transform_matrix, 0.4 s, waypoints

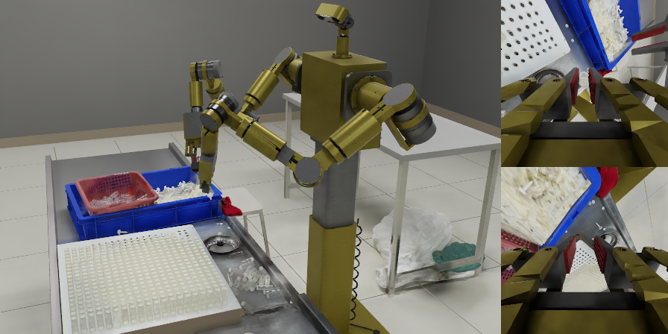R 489 -108 219, 7 33 -94, -75 64 17, 27. L 511 66 218, -10 -58 -81, -43 -71 56, 14. Camera 941 1679 894, -32 -88 -34, -94 34 0
right matrix: -0.661 -0.747 0.072 0.489 -0.689 0.642 0.335 -0.108 -0.296 0.172 -0.939 0.219; gripper: 0.027
left matrix: 0.898 -0.428 -0.105 0.511 -0.405 -0.706 -0.580 0.066 0.174 0.563 -0.807 0.218; gripper: 0.014

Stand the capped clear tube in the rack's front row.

right matrix: -0.978 -0.200 0.062 0.512 -0.193 0.976 0.098 -0.188 -0.080 0.084 -0.993 0.191; gripper: 0.039
left matrix: 0.480 -0.870 -0.112 0.552 -0.842 -0.422 -0.335 0.103 0.245 0.255 -0.935 0.203; gripper: 0.010
